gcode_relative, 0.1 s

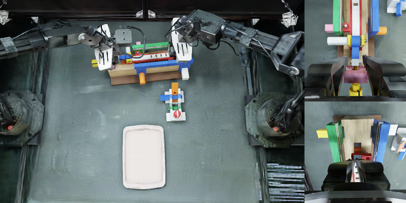R 230 -95 109, -1 20 -98, -100 -9 -1, 0. L 204 93 115, 6 -44 -89, -99 -12 -1, 26. Camera -180 -17 993, 25 -1 -97, 1 -100 1

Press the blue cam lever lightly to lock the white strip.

T1 G91 G1 X0.4 Y-4.8 Z4.8 A0.1 B0.0 C0.0 S0.0
T2 G91 G1 X-0.2 Y4.9 Z10.2 A0.0 B0.0 C0.0 S29.1
